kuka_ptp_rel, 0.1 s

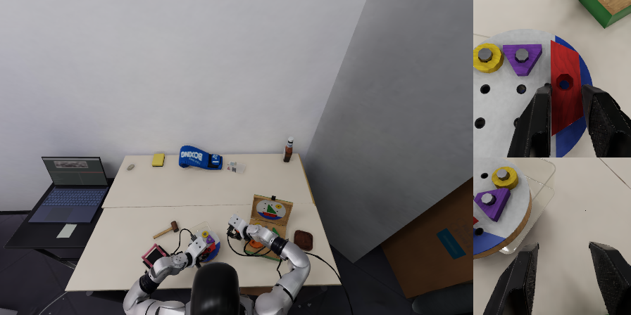R joints -74 -58 68 -4 75 34 12, 340 -27 107, 38 66 -65, 86 -51 -1, 41. L joints -26 55 -9 -43 -81 71 12, 246 77 107, 48 -56 -68, -75 -66 1, 23. Camera -62 -44 1023, 69 -2 -73, -3 -100 0

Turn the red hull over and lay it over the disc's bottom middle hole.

R: GRIP(41.6)
L: PTP_REL {A1 0.03, A2 0.03, A3 0.00, A4 0.06, A5 0.06, A6 -0.02, A7 -0.09}
L: GRIP(0.0)
